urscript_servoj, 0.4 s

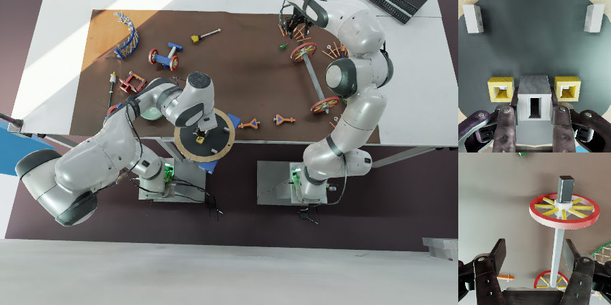R joints -7 31 25 -73 -16 86 4, 624 -296 190, -25 -12 -96, 26 -96 5, 69. L joints -36 -46 -27 -153 -22 103 72, 129 129 176, -10 5 -99, -90 43 11, 33. Camera -219 11 1142, 25 1 -97, 3 -100 0
servoj([-0.1274, 0.5337, 0.4424, -1.2729, -0.2738, 1.4942, 0.0685]) # right
rq_move(57) # right
servoj([-0.6218, -0.7970, -0.4679, -2.6678, -0.3910, 1.8023, 1.2538]) # left
rq_move(160) # left

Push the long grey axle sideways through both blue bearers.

servoj([-0.1242, 0.6561, 0.3919, -1.1936, -0.3312, 1.5490, 0.0122]) # right
rq_move(58) # right
rq_move(255) # left
